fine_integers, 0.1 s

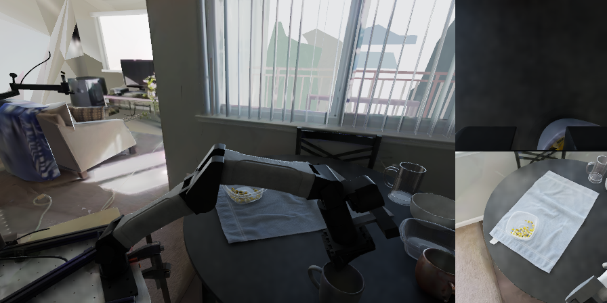R 464 -320 93, 35 -29 -89, -64 -77 -1, 7. Camera 7 -527 587, 50 77 -40, 84 -54 0
46363,-32024,9300,27384,-9983,6656,663

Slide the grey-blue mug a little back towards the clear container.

47365,-30748,9400,27341,-9929,6667,0
